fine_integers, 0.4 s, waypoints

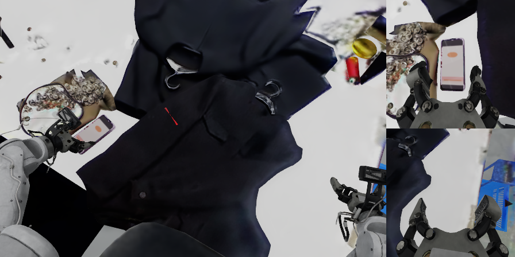R 551 -347 161, 77 21 -61, 28 -96 2, 120. L 319 510 54, 73 -15 -67, -32 -94 -14, 94. Camera 189 1 1012, 32 17 -93, 47 -88 0
55101,-34692,16140,-26999,-3957,-13340,12020,31942,51034,5351,28070,-5492,12792,9445

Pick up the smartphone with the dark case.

55101,-34692,16141,-26999,-3957,-13340,12020,32020,50984,4561,28030,-5483,12792,9386
